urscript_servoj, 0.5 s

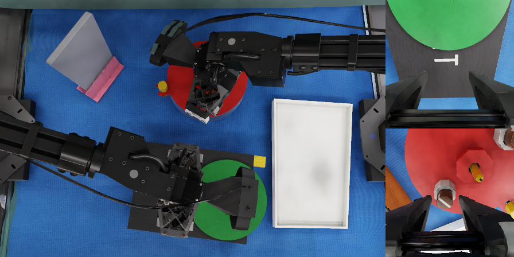R joints -10 21 0 -1 68 18, 77 -37 117, 0 0 -100, 87 -49 0, 36. L joints -14 20 -7 0 72 -7, -118 27 140, 0 2 -100, -99 14 0, 54. Camera -141 -7 792, 21 2 -98, 1 -100 -2
servoj([-0.1775, 0.3673, 0.0086, -0.0124, 1.1923, 0.3111]) # right
rq_move(121) # right
servoj([-0.2528, 0.3547, -0.1260, 0.0056, 1.2528, -0.1298]) # left
rq_move(53) # left

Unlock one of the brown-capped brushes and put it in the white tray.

servoj([-0.1775, 0.3673, 0.0105, -0.0121, 1.1918, 0.3111]) # right
rq_move(255) # right
servoj([-0.2528, 0.3546, -0.1260, 0.0049, 1.2528, -0.1278]) # left
rq_move(50) # left
